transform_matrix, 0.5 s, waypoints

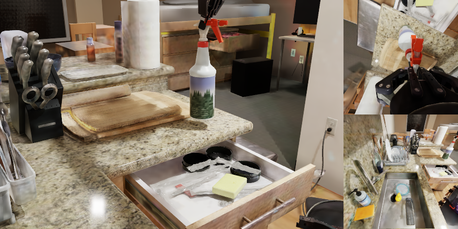R 521 -424 334, 31 -8 -95, 25 97 0, 11. Camera 306 559 423, 29 -89 -35, -95 -31 0
matrix: -0.916 0.251 0.313 0.521 0.238 0.968 -0.081 -0.424 -0.323 0.000 -0.946 0.334; gripper: 0.011

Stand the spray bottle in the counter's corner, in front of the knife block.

matrix: -0.908 0.256 0.333 0.616 0.242 0.967 -0.083 -0.288 -0.343 0.005 -0.939 0.334; gripper: 0.000
